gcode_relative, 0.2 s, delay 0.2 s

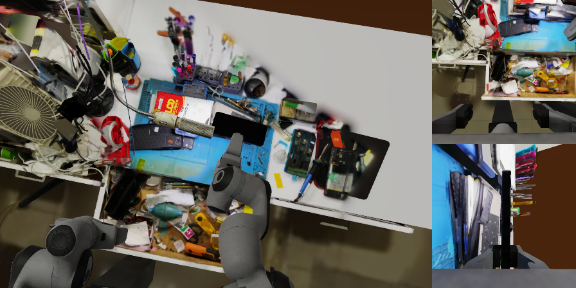R 685 -84 110, 92 -13 -38, 38 -5 93, 10. L 327 301 315, 0 -1 -100, -1 -100 1, 78. Camera 508 -32 1522, 10 1 -99, 15 -99 0

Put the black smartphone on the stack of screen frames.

T1 G91 G1 X0.2 Y0.2 Z-1.7 A0.0 B0.0 C0.0 S3.7
